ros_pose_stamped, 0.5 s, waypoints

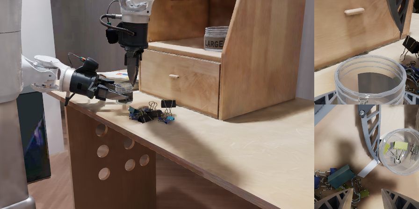R 379 15 89, -4 9 -100, 70 71 3, 27. L 381 73 35, 69 -68 -26, -70 -71 0, 50. Camera -197 -792 323, 61 74 -29, 77 -64 -1
right_pose: {position: {x: 0.3786, y: 0.0151, z: 0.0891}, orientation: {x: -0.377, y: -0.925, z: -0.031, w: 0.036}}
right_gripper: {position: 0.0273}
left_pose: {position: {x: 0.3810, y: 0.0729, z: 0.0351}, orientation: {x: 0.733, y: -0.301, z: 0.563, w: 0.233}}
left_gripper: {position: 0.0498}

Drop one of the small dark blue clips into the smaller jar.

right_pose: {position: {x: 0.3898, y: -0.1311, z: 0.0633}, orientation: {x: -0.597, y: -0.791, z: -0.077, w: 0.109}}
right_gripper: {position: 0.0270}
left_pose: {position: {x: 0.3810, y: 0.0730, z: 0.0352}, orientation: {x: 0.733, y: -0.302, z: 0.564, w: 0.233}}
left_gripper: {position: 0.0088}
